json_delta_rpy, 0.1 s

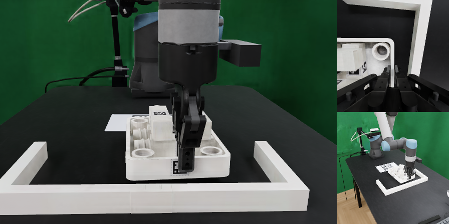R 616 1 49, -1 1 -100, 100 0 -1, 7. Camera 1030 -74 232, -96 12 -27, 12 99 1

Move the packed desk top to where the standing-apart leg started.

{"arm": {"position": {"x": -5.0, "y": -3.4, "z": 0.0}, "grip": 0.00}}
